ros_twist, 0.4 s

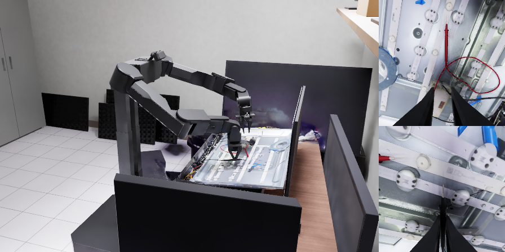R 641 -51 99, 7 0 -100, 29 -96 2, 7. L 662 125 188, 16 -13 -98, -95 -30 -11, 24. Base. Camera 959 -1674 875, -31 89 -34, 94 33 0

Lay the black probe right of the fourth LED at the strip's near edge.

right_twist: {linear: {x: -0.010, y: 0.011, z: -0.022}, angular: {x: 0.00, y: 0.02, z: 0.02}}
right_gripper: {position: 0.000}
left_twist: {linear: {x: 0.000, y: 0.000, z: 0.000}, angular: {x: 0.00, y: 0.00, z: 0.00}}
left_gripper: {position: 0.025}
cmd_vel: {linear: {x: 0.000, y: 0.000}, angular: {z: 0.000}}
